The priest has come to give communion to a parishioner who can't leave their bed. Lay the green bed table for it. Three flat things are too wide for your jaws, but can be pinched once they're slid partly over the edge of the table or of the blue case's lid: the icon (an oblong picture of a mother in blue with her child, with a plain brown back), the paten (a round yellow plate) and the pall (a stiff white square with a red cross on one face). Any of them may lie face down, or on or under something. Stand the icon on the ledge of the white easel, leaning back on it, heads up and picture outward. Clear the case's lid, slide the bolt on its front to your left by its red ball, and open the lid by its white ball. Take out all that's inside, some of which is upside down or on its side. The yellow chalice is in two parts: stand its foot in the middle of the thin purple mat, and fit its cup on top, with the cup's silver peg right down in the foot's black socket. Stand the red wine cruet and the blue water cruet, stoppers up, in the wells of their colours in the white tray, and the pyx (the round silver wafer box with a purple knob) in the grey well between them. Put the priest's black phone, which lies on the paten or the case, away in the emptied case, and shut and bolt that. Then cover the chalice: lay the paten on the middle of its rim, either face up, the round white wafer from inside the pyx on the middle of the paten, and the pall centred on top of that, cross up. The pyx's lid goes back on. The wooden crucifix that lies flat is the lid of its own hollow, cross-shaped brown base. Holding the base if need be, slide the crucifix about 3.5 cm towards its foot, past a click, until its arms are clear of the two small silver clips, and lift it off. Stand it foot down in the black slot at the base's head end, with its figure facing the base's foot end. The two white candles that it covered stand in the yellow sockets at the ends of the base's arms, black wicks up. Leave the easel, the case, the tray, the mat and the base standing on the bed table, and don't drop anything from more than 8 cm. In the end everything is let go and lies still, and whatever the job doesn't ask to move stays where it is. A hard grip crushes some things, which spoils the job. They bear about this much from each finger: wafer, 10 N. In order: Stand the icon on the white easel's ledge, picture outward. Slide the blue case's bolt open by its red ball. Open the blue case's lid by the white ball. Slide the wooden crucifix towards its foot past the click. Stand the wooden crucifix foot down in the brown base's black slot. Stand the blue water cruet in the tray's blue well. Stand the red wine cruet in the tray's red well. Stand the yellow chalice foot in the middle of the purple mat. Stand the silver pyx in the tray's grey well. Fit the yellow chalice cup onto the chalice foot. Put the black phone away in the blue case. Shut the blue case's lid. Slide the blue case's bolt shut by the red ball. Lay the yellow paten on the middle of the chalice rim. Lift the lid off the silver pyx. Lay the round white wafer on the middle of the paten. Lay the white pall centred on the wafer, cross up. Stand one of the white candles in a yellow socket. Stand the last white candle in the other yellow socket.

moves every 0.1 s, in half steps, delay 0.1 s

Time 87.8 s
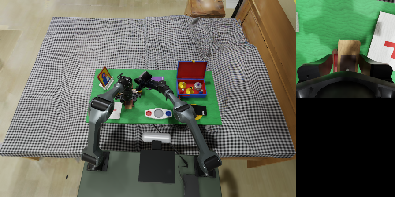C562 R481761427422541548442485420000 L475764380501599489401500488053

R471470475501486508500
R476474476501488508500
R483476486501492506500
R491482493
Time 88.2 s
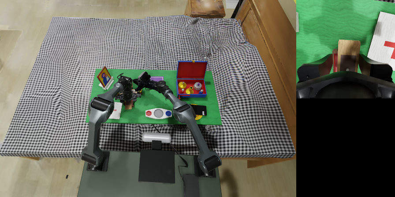C562 R478759424419539544447483417000 L475764380501599489401500488053

R498490498
R500496500
hold
hold
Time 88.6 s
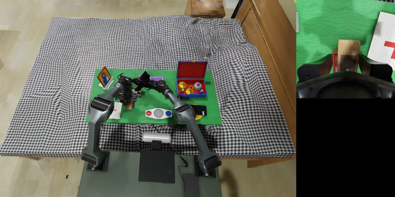C562 R477757424418538543448483416000 L475764380501599489401500488053

hold
R492506497 L498502496498498500504
R479510492 L496502496
R475516490 L496502496
R477524492 L495502494
R488526499 L493508495
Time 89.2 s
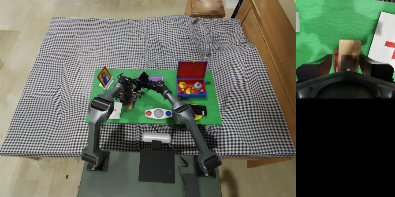C562 R474757422417537542449483416000 L475764380502599489401500488056

R498524504 L493516495
R509538505499504492500 L494514497
R513556505497502488500 L494514497
R514568503497502486500 L493514495
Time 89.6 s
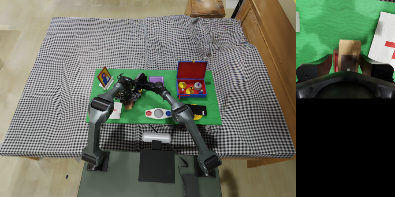C562 R473760421418538542449483416000 L475764380502599489401501488056

R516572500496502484500 L493514495
R518578498494504484500 L493514495
R518578498492504485500 L494512497
R520586498492506485500 L494514497
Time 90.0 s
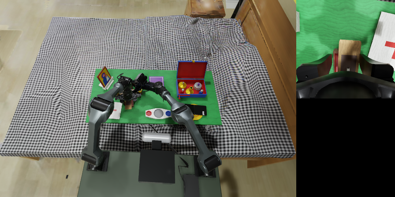C562 R473761421418539542450486415000 L475764380502599490401501488056

R522592498490506483500 L493514495
R522598496490506483500 L493514495
R524602496490506483500 L494514497
R524608496490506483500 L493514495
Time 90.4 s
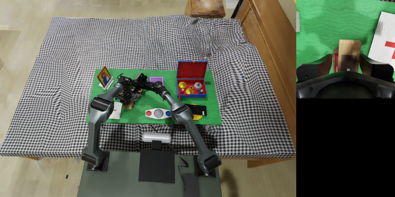C562 R473761421418540541450486415000 L475764380502599490401501488056

R526612495490506481500 L493512495
R527616493488506481500 L494512497
R527616493488506481500 L494514497
R527616493488506481500 L493514495
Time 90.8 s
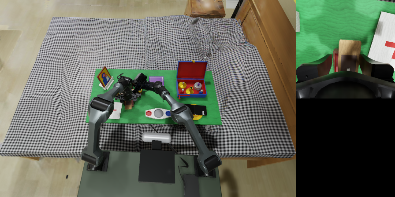C562 R472761422418540541450487414000 L475764380502599490401501488056

R527616493488506481500 L493514495
R527616493488506481500 L493512495
R529616493488506483500 L494514497
R527614493488506483500 L493514495
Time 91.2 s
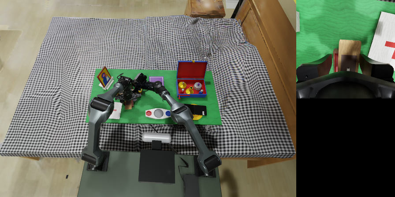C562 R472761422419541541450487414000 L475764380502599490401501488056

R529614493488506483500 L493514495
R529616493488508483500 L494512497
R529616491488506483500 L496502498496500500506
R529616491488506483500 L496492500498500500506
R527616491486506483500 L496494498
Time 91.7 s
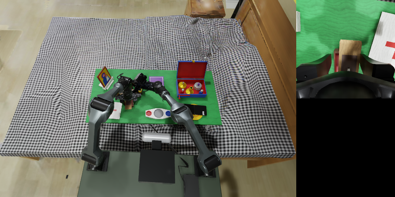C562 R472761422418540542450487414000 L475764379502599489401501487059

R529616491486506481500 L496492502
R529614491486508481500 L499488510
R529616493488506483500 L499488512
R529616491488506483500 L499492514
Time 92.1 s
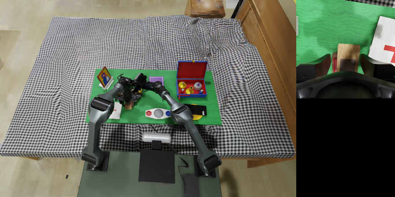C562 R472761422419540542450487414000 L475765378501599486401500487061

R529616491488506483500 L499496512
R529616493486506481500 L501500512
R529616491486506481500 L501504512
R529616493486508483500 L501504512
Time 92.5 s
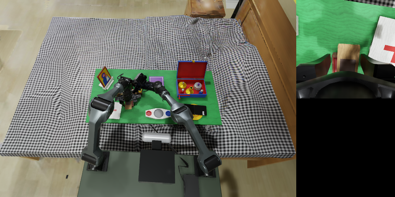C562 R472761422419540542450487414000 L475765378501599486401500487061

R529616493488506483500 L501502512
R529614491488506483500 L501500512
R529616491488506483500 L501498512
R529616493488506483500 L501498512
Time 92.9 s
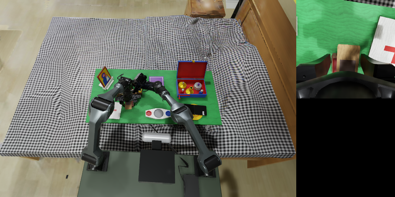C562 R472761422419540541450487414000 L475766378501599486401499487061

R529616491488506481500 L501498512
R529614491486506483500 L501498512
R529614493486508483500 L501498508
R529616493488506481500 L501498506
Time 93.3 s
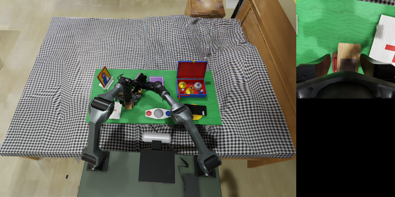C562 R472761422418540542450487414000 L475766378502599487401500487061

R529616493488506481500 L501498506
R529614491488506483500 L500498504
R529614493488506483500
R529616491488506483500
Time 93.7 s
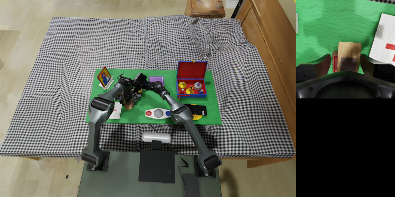C562 R472761422418540541450487414000 L475766379502599488401500487061

R529616493488508481500 L502500502500502500460
R529614493488506481500 L504500502500502500460
R529616491486506483500 L504500500498500500460
R529616489486506483500 L502500500498500500460
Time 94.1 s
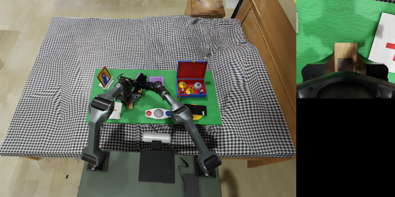C562 R472761422418540542450487414000 L475766379502599488401500487044

R529616491488506481500 L502500500500500500460
R529616491488506481500 L502502500500500500460
R529616491486506483500
R529616491488506481500
R529616491488506481500
R529616493488506481500
R529614491488506481500 L501502492
R529614491488506481500 L502504484
R529616491488506481500 L504506476
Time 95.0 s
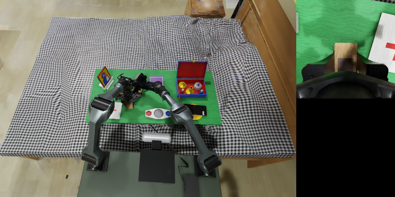C562 R472761422418540542450487414000 L475766379502599488401500487043

R529616491488506483500 L505506465
R529616491488506481500 L506506459
R529616491488506481500 L507506453494500501490
R529614491486506483500 L509506447490500501490
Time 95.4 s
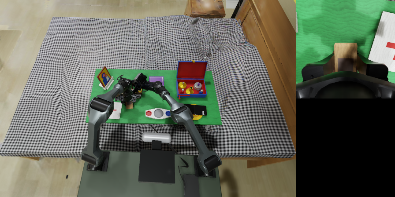C562 R472761422418540542450487414000 L475766379502600493401501488043

R529616491488506481500 L508504441488500501490
R529616491488506481500 L508504437486498501490
R529614493488506481500 L510504435484498502490
R529616491488506481500 L511502431482498502490
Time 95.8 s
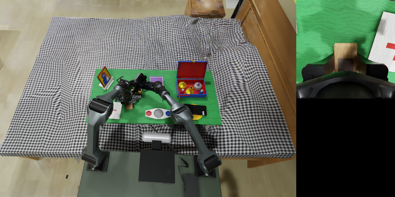C562 R472761421418540541451487414000 L475766378502600496401502489043

R529614493488506483500 L511502427480498502490
R529614493488508483500 L511502429480500502490
R532614495488508481500 L510502437480500502490
R532616495488508481500 L506502455486500501490
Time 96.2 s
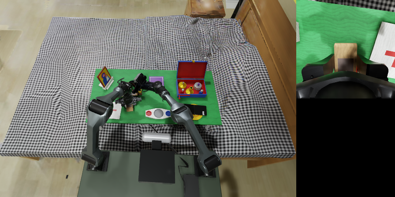C562 R472761421418540540451487414000 L476765374502600494401501488043

R532614495488508481500 L505502465488500501490
R532616495488508481500 L503502470490500501490
R532616495488508481500 L503502472490500501490
R532614495488508481500 L502502476492500501490
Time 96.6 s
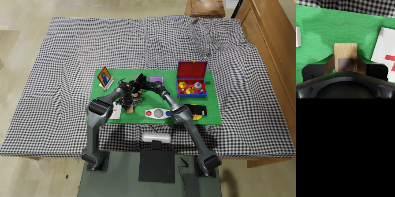C562 R472761421418540540451487414000 L476766371502600491401501488043

R532614495488508481500 L500500484494500501490
R532616495488508481500 L499500492
R532616495488508481500 L500500496
R532614495488508481500
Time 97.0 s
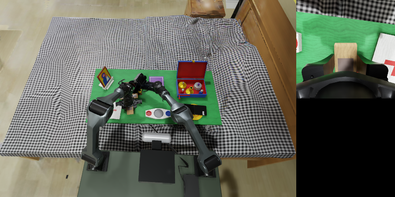C562 R472761421418540540451487414000 L477766369502599488401500488043

R532614495488508481500
R532616495488508481500
R528596495491508487500 L501486492
R524576498491508491500 L502470484
R520558498491508495500 L503472488
R518542500494508497500 L504478502
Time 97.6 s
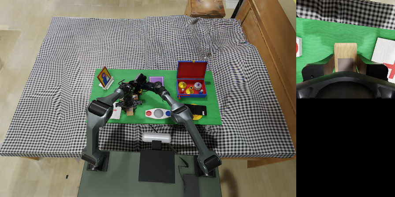C562 R472761421418539541450486414000 L476764366501599485401499489043

R518544500493506495500 L503488512506498497490
R518546502495506492500 L503492512506498497490
R516548502495506492500 L501492512506498497490
R516548502495506492500 L501494512
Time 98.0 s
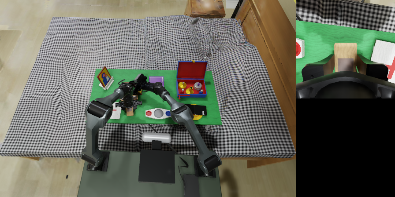C562 R472761421418539542450485415000 L477762365501599485401499489043

R519546512495510492500 L501496512
R522542520495514492500 L501498510
R523538528495518494500 L501498510
R528536535495520494500 L501498508
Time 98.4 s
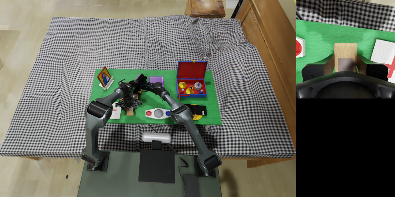C562 R472761421418539543448484416000 L477762365501599486401500488043

R528534539497520494500 L501498506
R530532543497522494500 L501498506
R530534535499518494500
R529536529499516492500
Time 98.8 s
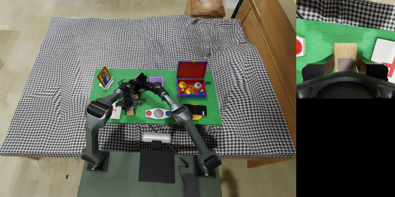C562 R472761424421538547444483419000 L477762366502599487401500488043

R522522518500510496500
R516508515500506498500
R513494511500504500500
R513482509
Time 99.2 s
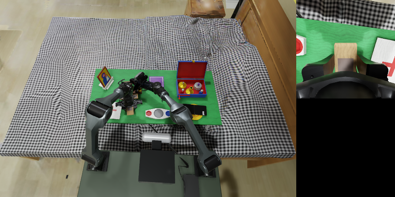C562 R473761426422538550441483421000 L477762366502599487401500488043

R513478509
R513470509
R511466511
R511466511
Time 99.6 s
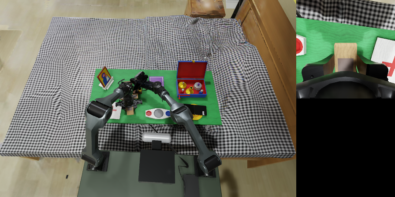C562 R474759426423539550440482422000 L477762366502599487401500488043

R513468509
R513470509
R511470509
R511472509
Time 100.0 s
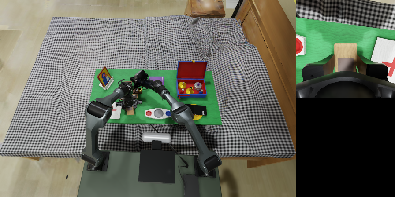C562 R474756426423539550440482422000 L477762366502599487401500488043

R511478507
R511482507
R509488509
R509488509
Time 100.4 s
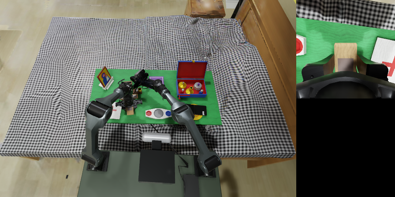C562 R474754426423539550440482422000 L477762366502599487401500488043

R509488509
R509490509
R509490509
R507490507
R502492504
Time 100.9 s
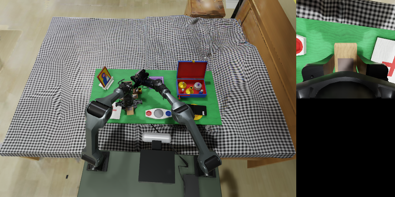C562 R475753427423539551440483422000 L477762366502599487401500488043

R500494502
hold
hold
hold
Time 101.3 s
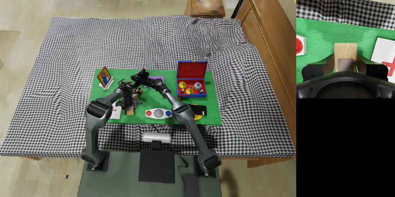C562 R476753427423539551440483422000 L477762366502599487401500488043

hold
R521488508500504500500 L499482510511500491490
R542476514498506498500 L500464520525498484490
R566466520494510497500 L499458526530498479490
R583464522491512495500 L501462528530496479490
R582470518489512495500 L501470526528496481490
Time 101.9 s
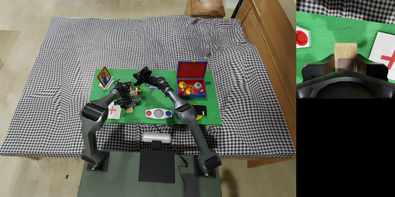C562 R482747429425540554437483424000 L477756369509600499401509488043

R579476510489510493500 L501474528528496483490
R579480502489510493500 L501474532529498485490
R580482500487510493500 L504472536531498485490
R556492498491508495500 L503480528523498488490
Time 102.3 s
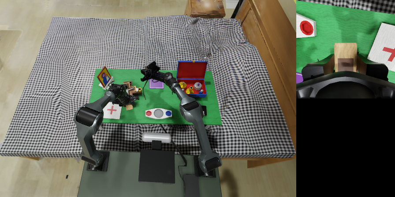C562 R495740432430544557431483429000 L476752373518598512403519488043

R558494496489508495500 L503480532525496489490
R564494494489510493500 L504480536527496489490
R578492492487512493500 L502474542533496487490
R560498496489510495500 L504480536527496489490
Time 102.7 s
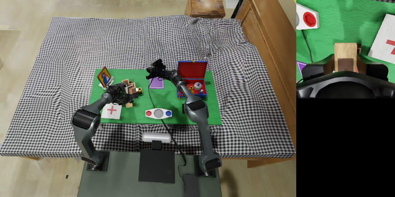C562 R505735431434548558428482433000 L476749376522595523404525490043

R564498496489512495500 L502478540527496491490
R569500489489512495500 L503476546531494491490
R581500484487514493500 L501472552537494490490
R563504492491512495500 L500476544529496491490
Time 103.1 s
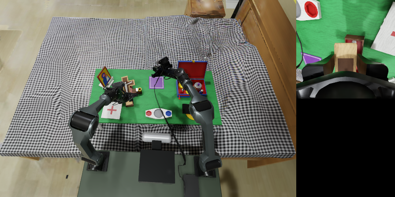C562 R515731430438552559424481438000 L476747379526591534405530492043

R565506490489514495500 L499474546531496493490
R569508483487514493500 L499472550534494495490
R582508478485516493500 L498468559540492494490
R563512488489512495500 L497470551534494495490
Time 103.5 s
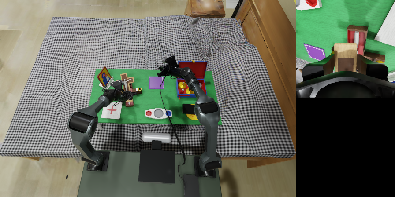C562 R525726427443556561420481443000 L475745384528585544406533494043

R565514486489514495500 L497470553534494497490
R568516479489516493500 L494468557538492498490
R581516470487518491500 L492464563542490500490
R563520482489514493500 L493470553534492501490
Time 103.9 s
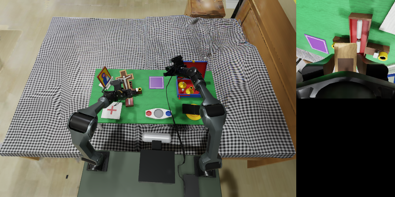C562 R536723424449559562416481449000 L475743389528579555406535497043

R565520482489514495500 L493470555534492503490
R568524475487516495500 L494474557537492504490
R581524466485520493500 L494474563543490506490
R562528480489516493500 L497476553535492505490
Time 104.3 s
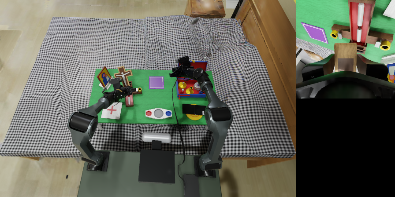C562 R546720419454563563413481455000 L474741395525572565406535498043

R562528476489516493500 L495474553535492507490
R565532469487518493500 L494474557537490508490
R578532460485520493500 L492470563543488512490
R562532476487516495500 L493470553537490508490
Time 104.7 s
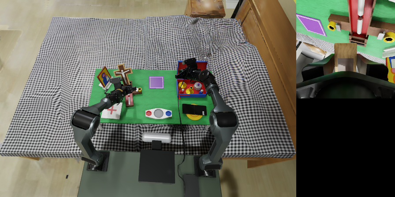C562 R555717412460566564409482463000 L473741400522564573405532500043

R562536474489516495500 L491468551537490510490
R565538467487518493500 L491468555537490512490
R576540456485522491500 L492466561542488516490
R558540474487518493500 L493464551537490512490
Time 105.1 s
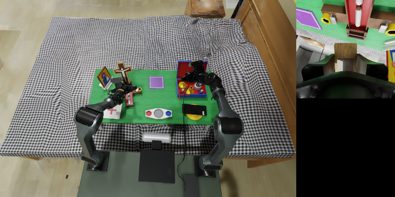C562 R564716406467569564406482470000 L472742405516557580404527500043

R557542470487518493500 L491460553538488514490
R561544464487518493500 L491458555540488516490
R574546453485522493500 L492458559544486520490
R557544470487516493500 L493456547540488514490
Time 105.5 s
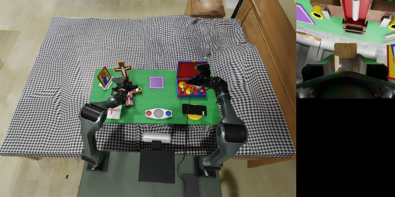C562 R573715398474572564404484479000 L472744410509550586402521498043

R555546468487518493500 L493458547540488516490
R558550460487518493500 L493458549540488518490
R569552449485522493500 L491460553542486522490
R553550469487516493500 L492456541538488518490
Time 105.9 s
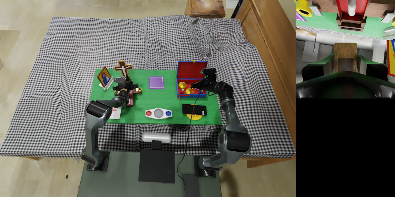C562 R580714389481575563402485488000 L471746416501543590401514495043

R553552467487518493500 L492458539538488518490
R556554458485520493500 L494462539538486520490
R565558445485522493500 L494466543543484524490
R551554467487516493500 L495460533538488520490
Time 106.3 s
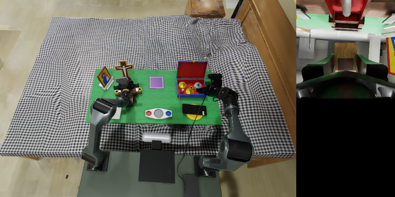C562 R588715380488577562401487497000 L470750420493535593401506490043

R549556465485516493500 L496448522531492513490
R552558457485520493500 L498438516529496507490
R561562442483524492500 L499434514527498505490
R547558463485518493500 L501434514527498505490
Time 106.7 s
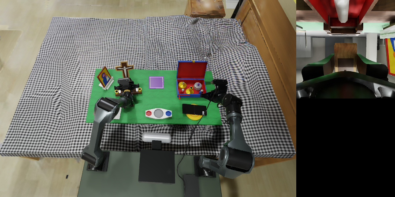C562 R594716371496579561401489507000 L469752422489532594401501488043

R546558461485516493500 L501436514527498505490
R548560453483518494500 L501440512525498506490
R553564445483520492500 L501452508521498506490
R544560461483516494500 L498464504515498505490
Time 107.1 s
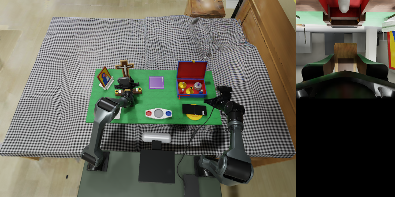C562 R599717361504581559402492517000 L469748423488525596401500487044

R539558470485514493500 L498476502508498501490
R536556474485512495500 L498486502
R534558475485512495500 L498492502
R532556479485510495500 L498494500
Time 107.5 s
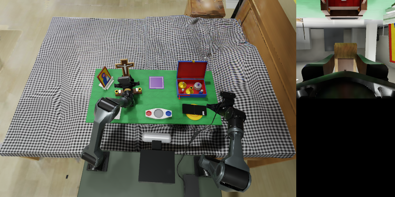C562 R603719354510582557403494525000 L469745424487521597401500487044

R529554485485508495500
R527552489485506495500
R525552493485506495500
R525552493486504497500
